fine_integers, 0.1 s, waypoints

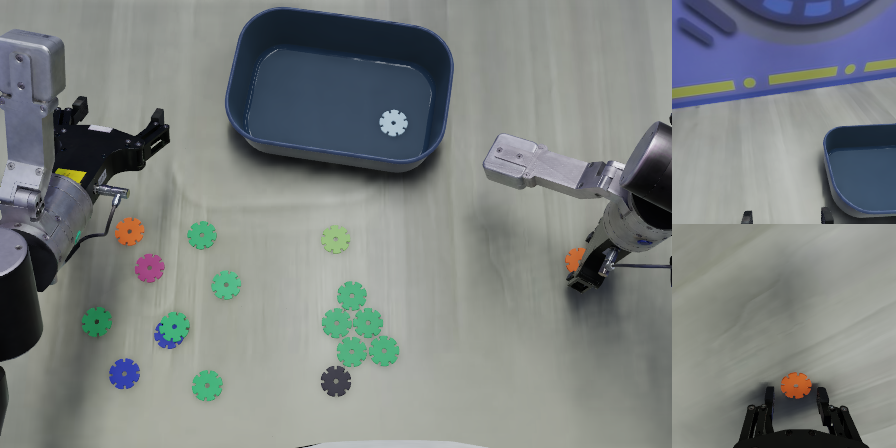R 350 -268 28, 0 0 -100, 87 -50 0, 43. L 462 216 156, 81 -14 -57, -17 -98 -1, 69. Camera 149 2 858, 28 0 -96, -1 -100 -1
34982,-26777,2807,27201,15701,53,4321,46228,21590,15647,27126,-2429,14129,6940

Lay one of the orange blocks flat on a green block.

35052,-26900,1257,27159,15694,31,4440,46228,21590,15647,27126,-2429,14129,6940
